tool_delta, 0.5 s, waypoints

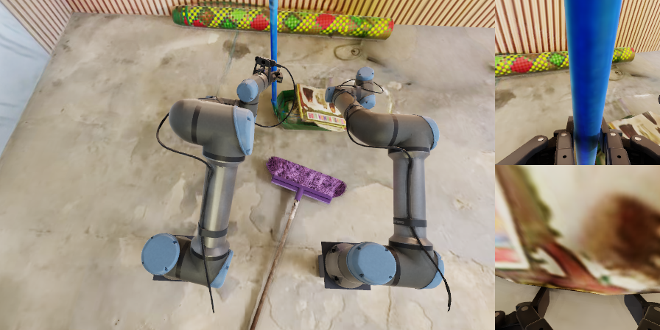R 616 1177 851, 20 98 1, -9 1 100, 88. L 127 869 860, 44 44 78, 89 -9 -45, 29. Camera 1183, 0 92 40, 100 0 0

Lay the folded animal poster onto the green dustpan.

R515503495499505499500 L500500500501500501471
